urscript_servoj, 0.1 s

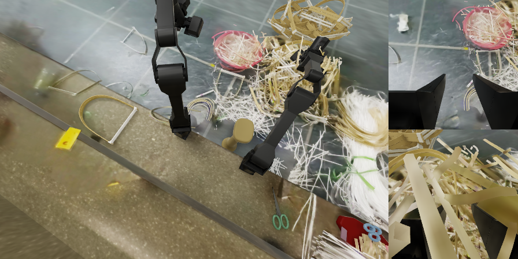R joints -4 154 129 -19 18 18, 663 -265 175, 65 -35 -67, -48 -88 -1, 39. L joints 33 93 92 -63 15 26, 344 342 390, 50 2 -86, 6 -100 1, 43. Camera -169 17 861, 28 15 -95, 47 -88 0
servoj([-0.0620, 2.6937, 2.2435, -0.3367, 0.3158, 0.3075]) # right
rq_move(138) # right
servoj([0.5846, 1.6176, 1.6138, -1.1042, 0.2626, 0.4538]) # left
rq_move(127) # left

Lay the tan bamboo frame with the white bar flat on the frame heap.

servoj([-0.0574, 2.4857, 2.0213, -0.3220, 0.3189, 0.3114]) # right
rq_move(140) # right
rq_move(128) # left
